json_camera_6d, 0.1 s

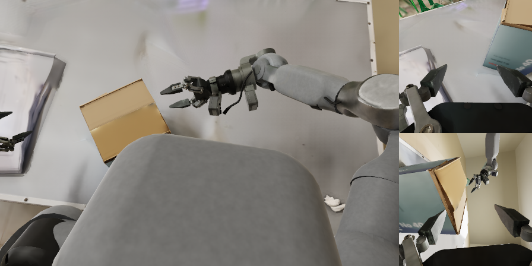R -92 -91 912, -96 25 8, -17 -32 -93, 88. L -510 -31 938, 52 -36 78, 76 61 -22, 88. Camera 1116, 0 -36 -93
{"right": {"position": [-0.092, -0.091, 0.912], "rotation": [0.207, 0.913, -0.350, -0.165, -0.320, -0.933], "gripper": 0.088}, "left": {"position": [-0.510, -0.031, 0.938], "rotation": [0.395, -0.704, -0.590, 0.761, 0.611, -0.220], "gripper": 0.088}}

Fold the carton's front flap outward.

{"right": {"position": [-0.112, -0.093, 0.916], "rotation": [0.207, 0.912, -0.355, -0.225, -0.309, -0.924], "gripper": 0.088}, "left": {"position": [-0.510, -0.031, 0.938], "rotation": [0.395, -0.704, -0.590, 0.761, 0.611, -0.220], "gripper": 0.088}}
